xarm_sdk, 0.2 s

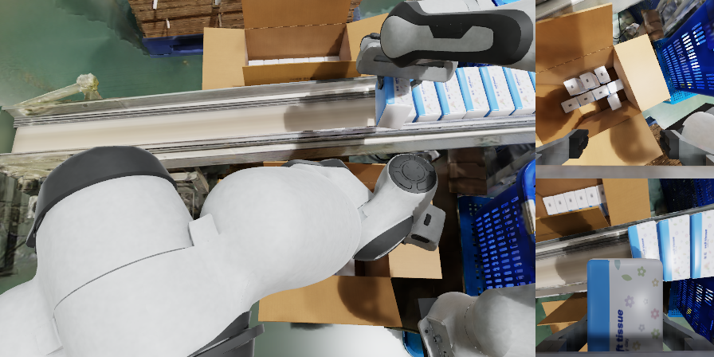R 517 -212 209, -21 6 -98, -18 -98 -2, 47. L 199 -153 138, -10 -10 -99, -47 -87 14, 78. Camera 49 80 906, 35 1 -94, -4 -100 -3
right.set_servo_cartesian([517.4, -212.1, 209.1, -178.9, 12.4, -10.0])
right.set_gripper_position(514)
left.set_servo_cartesian([199.4, -153.4, 138.3, 172.1, 2.3, -28.8])
left.set_gripper_position(845)

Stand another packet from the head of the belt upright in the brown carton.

right.set_servo_cartesian([493.8, -227.9, 208.6, -176.9, 17.4, -13.9])
right.set_gripper_position(489)
left.set_servo_cartesian([210.5, -170.1, 160.3, 173.0, -0.1, -31.3])
